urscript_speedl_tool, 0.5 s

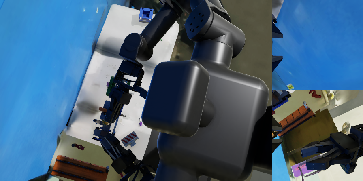R -100 955 73, -40 22 -89, -44 -90 -2, 15. L -106 900 -10, -64 5 77, 45 -78 42, 35. Camera 1150, 0 98 19, 100 0 0

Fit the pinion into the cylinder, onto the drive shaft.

speedl(in_tool([-0.002, 0.051, -0.154, -0.35, 0.38, -0.72]), a=5) # right
rq_move(255) # right
speedl(in_tool([-0.101, 0.048, 0.096, -0.20, -0.24, -1.14]), a=5) # left
rq_move(167) # left
